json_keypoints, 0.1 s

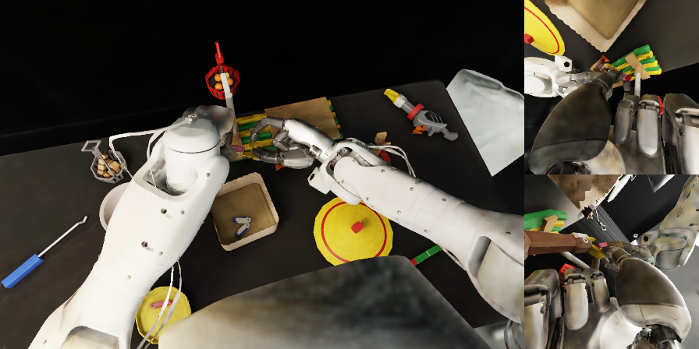R 546 -21 124, 7 96 -28, -100 7 -1, 13, tips -50 -80 196, -48 -102 197, -28 -75 100, -8 -78 94, 10 -86 82. L 550 25 133, 5 -15 -99, 99 10 4, 7, tips -42 87 190, -42 102 190, -26 77 97, -6 80 93, 13 86 84. Camera 180 34 788, 41 -8 -91, -20 -98 0
{"right": {"points": [537.6, -136.1, 157.3, 562.4, -22.3, 123.9, 529.7, -20.0, 123.7], "thumb": [-49.8, -80.4, 196.2], "index": [-48.1, -101.9, 197.3], "middle": [-28.3, -74.7, 99.6], "ring": [-8.4, -78.0, 93.6], "little": [9.9, -85.9, 81.8]}, "left": {"points": [543.7, 42.1, 252.0, 563.6, 26.0, 133.9, 536.5, 23.2, 132.9], "thumb": [-41.6, 87.5, 190.1], "index": [-41.7, 102.5, 190.5], "middle": [-25.9, 77.2, 97.3], "ring": [-5.6, 79.5, 93.1], "little": [13.2, 86.3, 83.9]}}

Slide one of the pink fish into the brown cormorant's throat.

{"right": {"points": [537.6, -136.0, 157.3, 556.0, -21.8, 123.9, 536.0, -20.4, 123.7], "thumb": [-49.8, -80.3, 196.2], "index": [-48.1, -101.8, 197.3], "ring": [-8.4, -78.1, 93.6]}, "left": {"points": [543.1, 39.3, 249.4, 559.7, 23.1, 131.2, 539.9, 20.9, 130.4], "thumb": [-41.7, 87.3, 190.2]}}
